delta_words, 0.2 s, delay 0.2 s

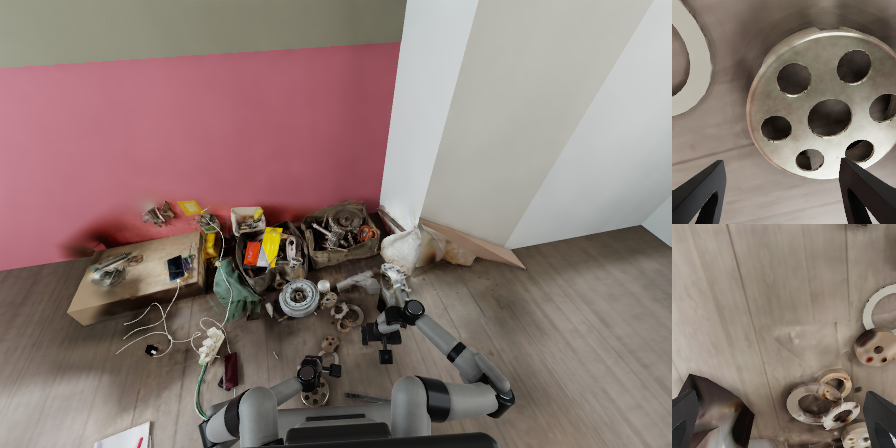R 154 1075 463, -1 100 -1, -100 -1 -4, 89. L -91 1272 407, 0 100 0, -6 0 -100, 59. Camera 1354, 0 71 71, 100 0 0

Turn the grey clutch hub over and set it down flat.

L right 4 down 8 near 2 tipaway 0 open 1
